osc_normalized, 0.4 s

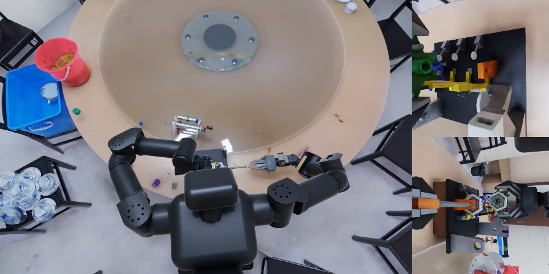R 219 -253 112, -1 97 -25, 100 1 0, 14. L 208 -24 164, 4 -39 -92, 100 0 4, 83. Camera 10 4 1258, 33 -1 -94, -9 -100 -2

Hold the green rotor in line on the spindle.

[0.000, 0.000, 0.000, 0.000, 0.000, 0.000, 1.00, 0.027, -0.017, -0.187, 0.008, -0.001, 0.002, 0.20]
